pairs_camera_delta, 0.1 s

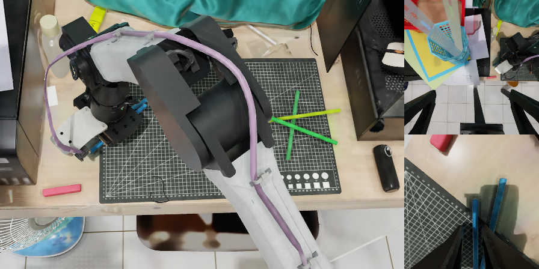R -172 3 878, -21 49 84, -72 -66 21, 22. L -323 -92 435, -14 -7 99, 99 -3 13, 90. Camera 845, 11 -40 -91

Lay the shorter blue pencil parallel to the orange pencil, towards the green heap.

R: position x=-4 y=+2 z=-6 rotation rx=-1.1 ry=-0.6 rz=-0.5 grip=+1 | L: position x=+0 y=+0 z=+0
